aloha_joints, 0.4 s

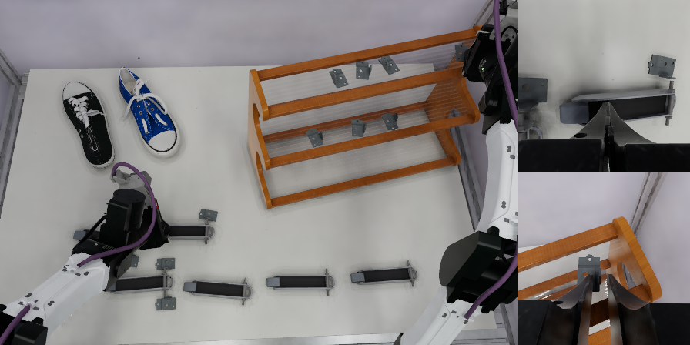R joints -19 116 120 -25 -9 -3, 568 -470 313, 92 -15 -36, -16 -99 0, 17. L joints -21 87 38 1 3 -28, 321 159 33, 61 -29 -74, -1 -93 36, 0. Camera 7 2 1003, 41 -5 -91, -4 -100 4
[-0.360, 1.516, 0.658, 0.026, 0.050, -0.485, 0.00, -0.328, 2.018, 2.099, -0.436, -0.155, -0.054, 0.19]

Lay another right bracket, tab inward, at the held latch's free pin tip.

[-0.358, 1.524, 0.651, 0.009, 0.047, -0.479, 0.00, -0.328, 2.012, 2.098, -0.431, -0.156, -0.055, 0.20]
